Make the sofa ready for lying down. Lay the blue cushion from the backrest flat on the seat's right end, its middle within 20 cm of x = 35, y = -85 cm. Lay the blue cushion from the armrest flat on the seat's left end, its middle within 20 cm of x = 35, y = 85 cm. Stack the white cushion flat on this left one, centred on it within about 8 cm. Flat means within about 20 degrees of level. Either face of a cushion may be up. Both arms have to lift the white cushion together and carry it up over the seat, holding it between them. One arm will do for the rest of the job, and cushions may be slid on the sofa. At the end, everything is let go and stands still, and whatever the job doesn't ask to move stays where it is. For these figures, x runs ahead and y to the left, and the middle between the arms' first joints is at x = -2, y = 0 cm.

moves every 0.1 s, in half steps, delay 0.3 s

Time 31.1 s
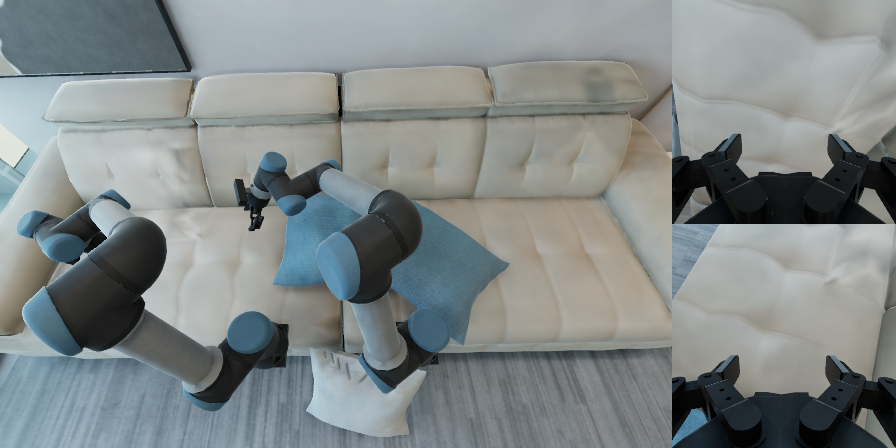C558 R411730395452587485465497594084 L315735362535593513468499595085

R300624500500482500500 L328620438501480501500
R309632502500482500500 L335624442501482501500
R329634504500484500500 L352626450500482500500
R345634507500484500500 L367626457500484500500
R373624508500486500500 L392614466500486500500
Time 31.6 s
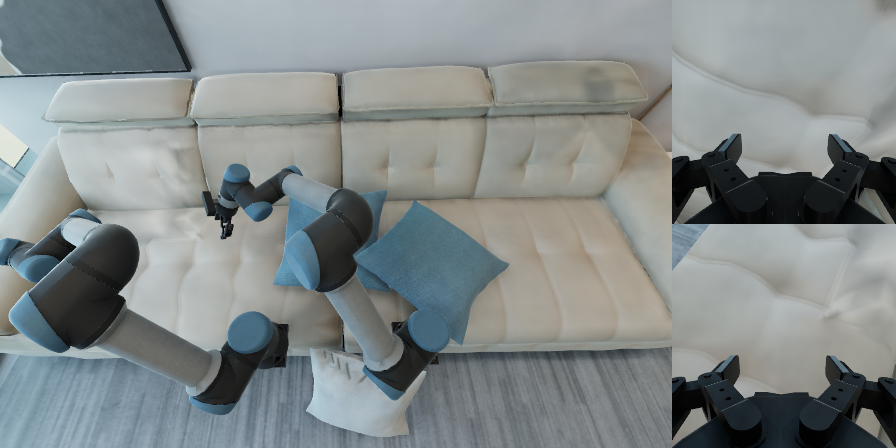C558 R380746395454587481456496590084 L288752353534593517459498591085

R397612508500488500500 L412604473500488500500
R424592508500490500500 L435584480501492501500
R445576505500492500500 L451566486501494501500
R465554501 L468544491
R479536500 L480526493
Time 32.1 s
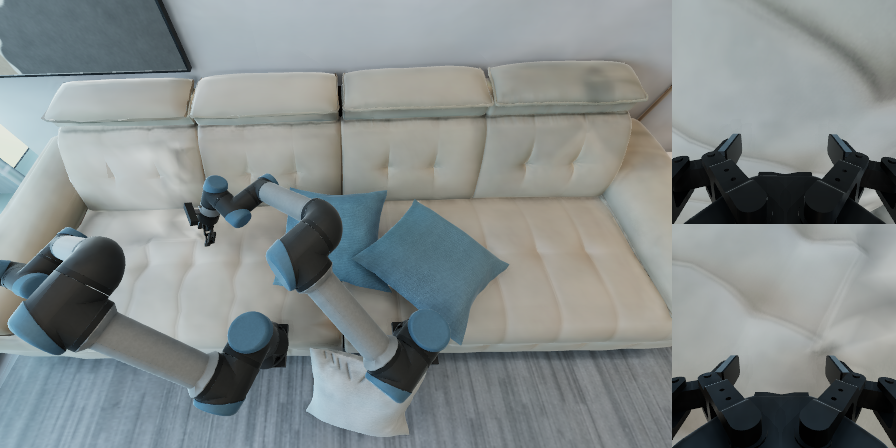C558 R359764397455586478450496586084 L271769348532593519452498588085

R489524498 L488514495
R494516498 L493508496
R498512496 L496504496
R498510496
R498508496
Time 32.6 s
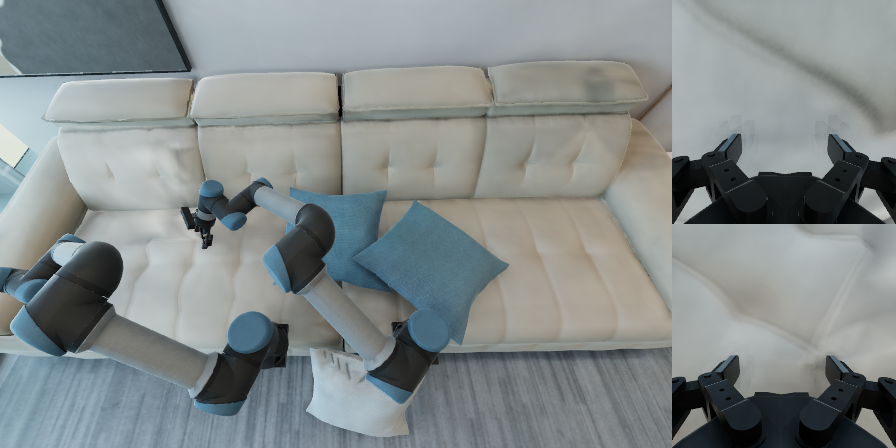C558 R355769397455587477448495585084 L267774347532593520451498587085

R500506497
hold
L501496501
hold
hold
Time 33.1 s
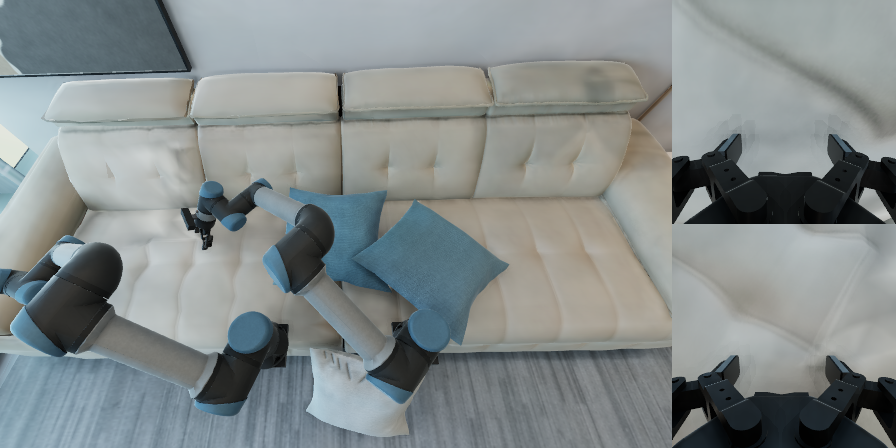C558 R355770397455586477448496585084 L266775347531593521451497587085

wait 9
R506484500500504497500 L506488502
R513470501501508493500 L512474505
R527440500500514484500 L522444511
R540412498499520477500 L532418515
R556382494500526470500 L544386523
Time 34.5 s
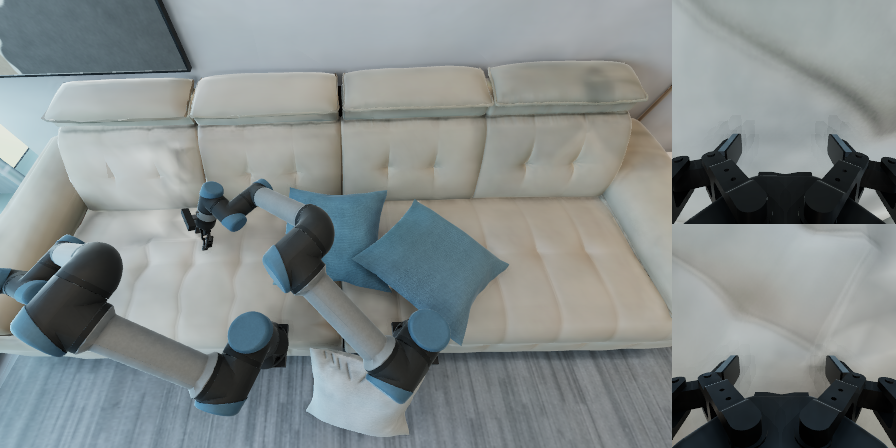C558 R355770397456587477448496585084 L267773347531593520451498587085

R572360491501532463500 L553360528
R595350483503534460500 L566346534500500497500
R616348477505534459500 L576338538500502497500
R645358465507530458500 L599346548501508493500
R669368457509528460500 L620356555502512489500
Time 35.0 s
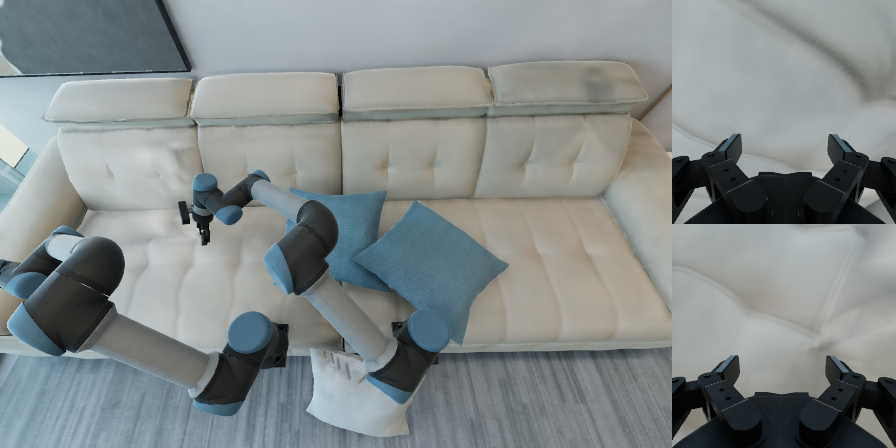C558 R363755397466592482459503591084 L273758350531593520451498587085

R689380449510524461500 L647372566502520483500
R705388443512522462500 L669386574503524479500
R717394441513522464500 L688398583503530476500
R723398441513522464500 L700404588503532473500
R727402439513520464500 L707410589504536471500
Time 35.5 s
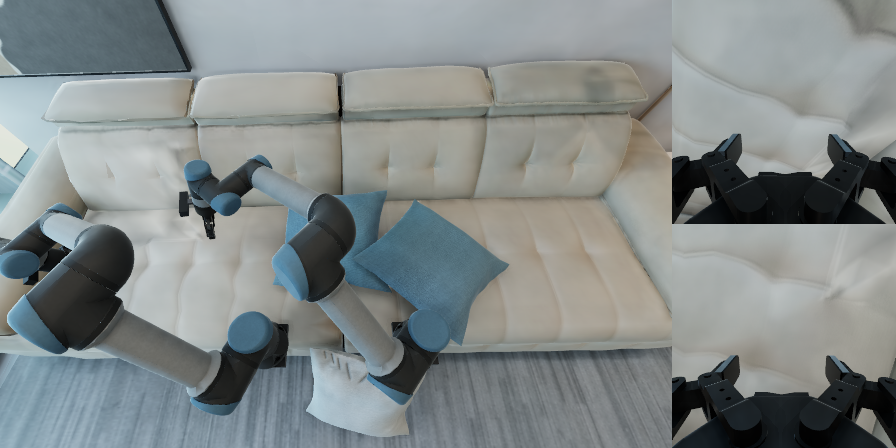C558 R386735391484598490474506596084 L290736358538591519456500590085

R729406440512520465500 L710412592504536469500
R731420440511518467500 L711412590504536469500
R734434440509518468500 L713412592504536469500
R737456440508516470500 L713412592504536469500
R740474440507514471500 L713412592505536470500
